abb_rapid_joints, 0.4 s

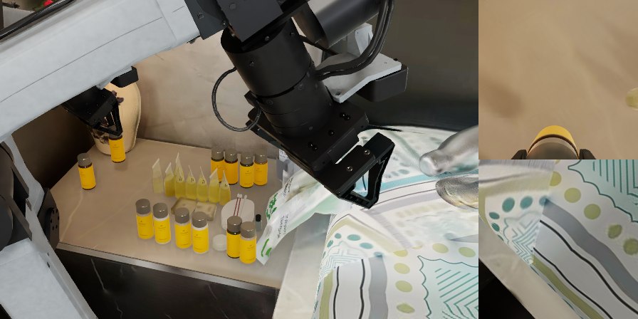R joints -12 76 99 -83 -7 -11, 276 -185 315, 51 2 -86, 3 -100 0, 98. L joints 57 73 52 -45 21 38, 205 359 125, 51 13 -85, 25 -97 1, 23. Camera -34 -539 615, 42 74 -53, 87 -49 0
T_ROB_R: MoveAbsJ [-11.8,75.8,98.9,-83.0,-6.9,-11.3], vmax, fine, tool0;
T_ROB_R: g_MoveTo 98.2;
T_ROB_L: MoveAbsJ [57.3,73.2,52.0,-44.9,21.0,38.3], vmax, fine, tool0;
T_ROB_L: g_MoveTo 23.1;

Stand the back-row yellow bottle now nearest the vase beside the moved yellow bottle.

T_ROB_L: MoveAbsJ [61.8,76.2,47.8,-38.8,23.7,42.6], vmax, fine, tool0;
T_ROB_L: g_MoveTo 12.7;
